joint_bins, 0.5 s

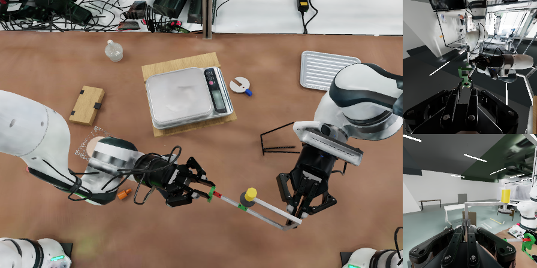R joints 32 -13 -4 -145 65 66 -138, 91 -182 409, -90 44 0, 44 90 0, 8. L joints -17 19 -29 -144 -113 75 -15, 166 -2 355, -36 -79 50, 91 -42 -1, 25. Camera 3 0 1023, 42 2 -91, 3 -100 -1

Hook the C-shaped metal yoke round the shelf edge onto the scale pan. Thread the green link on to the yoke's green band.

128 128 128 128 128 128 128 0 119 134 123 136 118 136 130 1
